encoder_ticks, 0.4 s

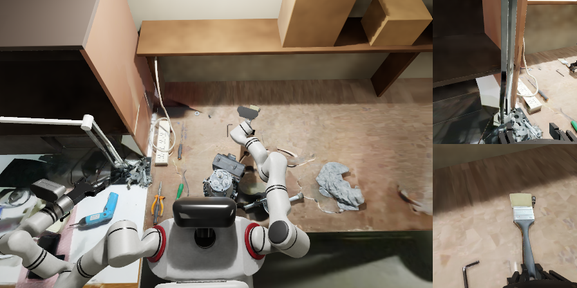R joints 76 104 -119 -26 -141 -58 234, 592 -202 22, 51 -17 -84, -32 -95 0, 16. L joints 24 -80 18 103 72 106 -143, 234 423 267, 74 -30 -60, -37 -93 1, 63. Camera -101 -35 1204, 46 0 -89, -2 -100 -1
2907,3232,694,1754,446,1393,4713,16,2321,1136,2256,3217,2870,3252,416,63

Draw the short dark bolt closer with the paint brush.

2901,3221,691,1761,421,1341,4821,0,2321,1136,2256,3217,2870,3252,416,63
